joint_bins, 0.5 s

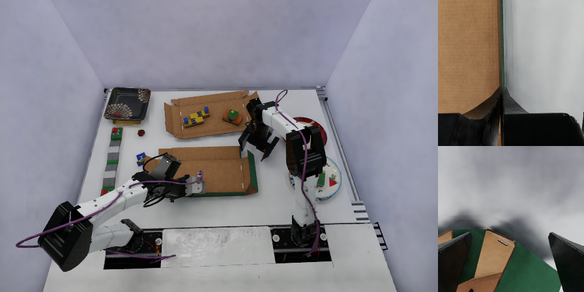R joints 18 122 94 -63 0 53, 350 -164 39, -2 -1 -100, -57 -82 2, 92. L joints -39 68 32 -24 27 46, 167 108 46, 8 -63 -77, -100 -1 -9, 2. Camera -158 4 953, 51 -2 -86, -3 -100 1

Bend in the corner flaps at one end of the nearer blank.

128 128 128 128 128 128 255 128 128 128 128 128 128 0
